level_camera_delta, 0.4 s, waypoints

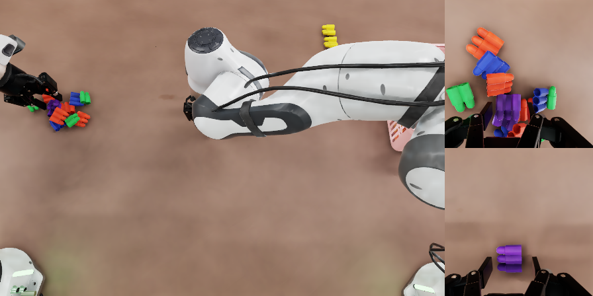R -29 870 431, 0 100 -1, 100 0 -1, 62. L -492 858 497, 33 94 9, 91 -34 25, 56. Camera 892, 0 93 38, 100 0 0

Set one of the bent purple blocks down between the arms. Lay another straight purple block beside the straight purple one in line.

R495504503501501500456 L500504505500500499457
